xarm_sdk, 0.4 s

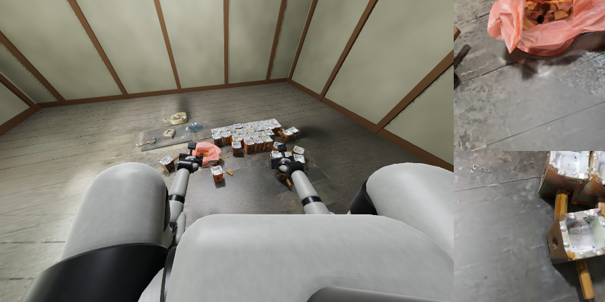R 581 -278 404, 72 -12 -68, 2 -98 20, 89. L 591 280 418, 74 12 -66, -1 -98 -20, 89. Base. Camera 66 59 1039, 69 0 -72, 0 -100 0
right.set_servo_cartesian([580.8, -278.4, 403.8, 164.0, -45.0, 12.8])
right.set_gripper_position(844)
left.set_servo_cartesian([590.8, 280.0, 417.7, -163.5, -46.8, -12.8])
left.set_gripper_position(842)
base.move(0.0, 0.0, 0.0)

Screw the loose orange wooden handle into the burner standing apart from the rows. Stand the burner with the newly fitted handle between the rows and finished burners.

base.move(17.5, -9.4, 1.9)
